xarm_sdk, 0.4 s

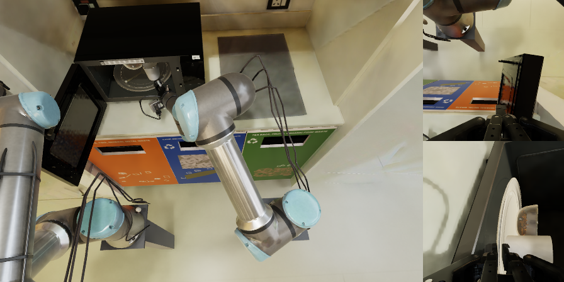R 620 205 80, 80 47 -38, 32 20 93, 11. L 248 476 289, 8 0 -100, -2 100 0, 0. Camera -131 -36 921, 47 -1 -88, -4 -100 -2
right.set_servo_cartesian([619.8, 205.4, 79.7, 112.1, 0.5, 121.0])
right.set_gripper_position(103)
left.set_servo_cartesian([248.4, 476.1, 289.2, -179.8, 4.6, -178.7])
left.set_gripper_position(2)

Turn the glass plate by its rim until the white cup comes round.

right.set_servo_cartesian([603.7, 235.1, 80.4, 111.8, 0.2, 107.9])
right.set_gripper_position(0)
left.set_servo_cartesian([248.2, 476.1, 289.1, -179.9, 4.7, -178.7])
left.set_gripper_position(0)
